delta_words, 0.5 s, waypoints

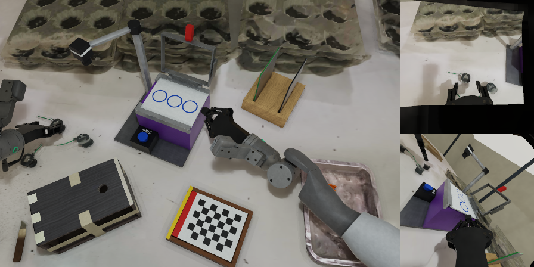R 12 639 445, -72 0 69, 45 -76 47, 0. L -417 678 422, 5 70 71, 100 0 -7, 57. Camera 752, 0 86 51, 100 0 0

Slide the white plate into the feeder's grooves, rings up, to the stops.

R left 3 down 4 away 2 tipaway 0 open 1 L right 0 open 1
